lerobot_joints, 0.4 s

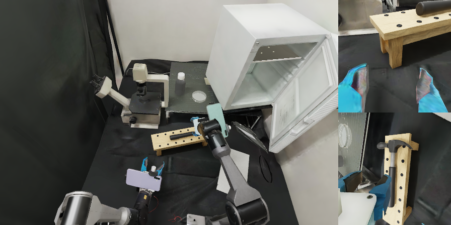R joints 21 85 -83 -13 60 -125, 424 -183 209, 55 -2 -83, -81 -23 -53, 51. L joints -82 97 -28 -89 -65 169, 289 20 58, 90 -19 -39, -20 -98 0, 68. Camera -59 -35 925, 63 -2 -78, 1 -100 3
{"right_j1.pos": 21.4, "right_j2.pos": 84.8, "right_j3.pos": -83.4, "right_j4.pos": -13.1, "right_j5.pos": 60.2, "right_j6.pos": -125.4, "right_grip.pos": 38, "left_j1.pos": -81.8, "left_j2.pos": 96.6, "left_j3.pos": -28.1, "left_j4.pos": -89.4, "left_j5.pos": -65.1, "left_j6.pos": 169.2, "left_grip.pos": 50}

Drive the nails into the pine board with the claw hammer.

{"right_j1.pos": 21.5, "right_j2.pos": 84.5, "right_j3.pos": -83.3, "right_j4.pos": -13.2, "right_j5.pos": 59.3, "right_j6.pos": -125.4, "right_grip.pos": 38, "left_j1.pos": -82.0, "left_j2.pos": 96.2, "left_j3.pos": -28.2, "left_j4.pos": -89.5, "left_j5.pos": -65.2, "left_j6.pos": 170.0, "left_grip.pos": 50}
